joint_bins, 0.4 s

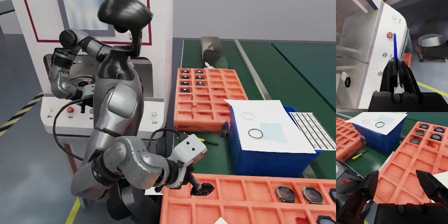R joints 21 -37 -71 -47 27 74 72, 168 -284 182, 76 31 -58, 34 -94 -5, 80. L joints 101 44 -29 -10 23 -46 72, -116 212 102, 62 37 -69, 2 -89 -46, 5. Camera 33 -637 606, 14 82 -55, 99 -16 0

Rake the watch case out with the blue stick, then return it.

128 128 128 128 128 128 128 255 154 116 132 122 106 144 139 0
